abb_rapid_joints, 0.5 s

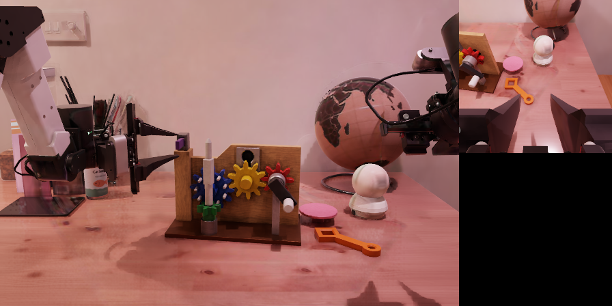R joints 10 33 35 -35 9 5, 245 -284 214, 82 1 -57, 1 -100 0, 37. L joints -6 118 55 65 61 90, 446 106 176, 39 -92 0, 0 0 100, 40. Camera -338 -16 350, 97 1 -23, 2 -100 0
T_ROB_R: MoveAbsJ [10.2,32.9,35.1,-35.0,8.7,5.0], vmax, fine, tool0;
T_ROB_R: g_MoveTo 37.3;
T_ROB_L: MoveAbsJ [-6.0,118.4,55.2,64.8,61.2,90.3], vmax, fine, tool0;
T_ROB_L: g_MoveTo 40.3;

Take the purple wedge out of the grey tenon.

T_ROB_R: g_MoveTo 38.2;
T_ROB_L: MoveAbsJ [-6.3,118.8,55.7,65.0,60.9,90.4], vmax, fine, tool0;
T_ROB_L: g_MoveTo 0.0;
